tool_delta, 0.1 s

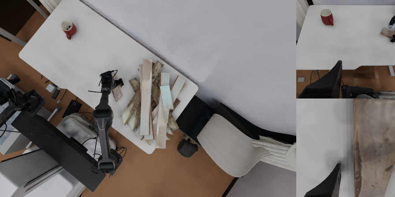R -244 1431 205, 1 100 -1, 94 -1 35, 99. L -675 1100 160, 46 68 57, 81 -5 -59, 100. Camera 1443, 0 100 8, 100 0 0

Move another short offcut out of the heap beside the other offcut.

R496502469500499500501
